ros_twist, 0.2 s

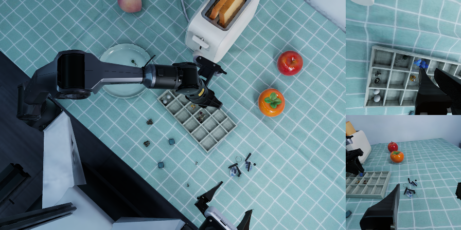R 172 -299 125, 93 0 -37, -4 -100 -8, 100. L 344 -54 55, 17 -18 -97, 13 -97 21, 21. Camera 113 -146 1030, 14 13 -98, 66 -75 -1

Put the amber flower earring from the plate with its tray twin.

right_twist: {linear: {x: 0.000, y: 0.000, z: 0.000}, angular: {x: 0.00, y: 0.00, z: 0.00}}
right_gripper: {position: 0.100}
left_twist: {linear: {x: -0.078, y: 0.166, z: 0.049}, angular: {x: 0.17, y: 0.14, z: -0.02}}
left_gripper: {position: 0.021}
